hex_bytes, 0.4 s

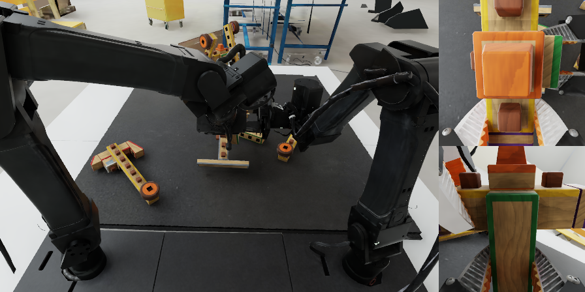R 43 343 529, -100 2 6, 5 -50 86, 31. L 11 328 474, 6 70 72, 100 -3 -5, 31. Camera 557, 0 64 77, 100 -1 0

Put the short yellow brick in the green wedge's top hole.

8047F8804800800800C8F7DF8418007AF7D281C4CC
